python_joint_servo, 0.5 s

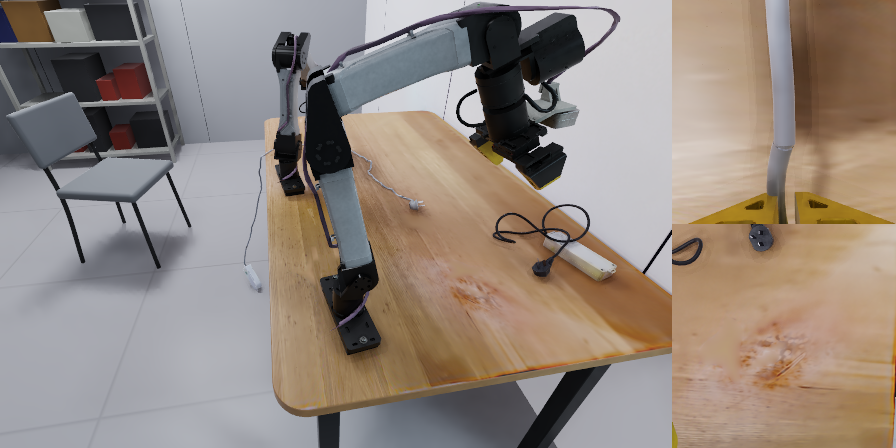R joints -13 77 98 -82 -5 -11, 277 -358 324, 49 -2 -87, 0 -100 2, 94. L joints 59 103 63 -52 -1 72, 152 567 39, -2 -2 -100, -23 -97 3, 5. Camera -176 -779 585, 25 78 -57, 95 -30 1
right.servo_j([-0.225, 1.343, 1.710, -1.438, -0.088, -0.199])
right.gripper.move(0.094)
left.servo_j([1.029, 1.803, 1.106, -0.906, -0.012, 1.259])
left.gripper.move(0.005)

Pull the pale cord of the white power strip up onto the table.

left.servo_j([0.880, 1.794, 1.441, -1.177, 0.003, 1.044])
left.gripper.move(0.000)
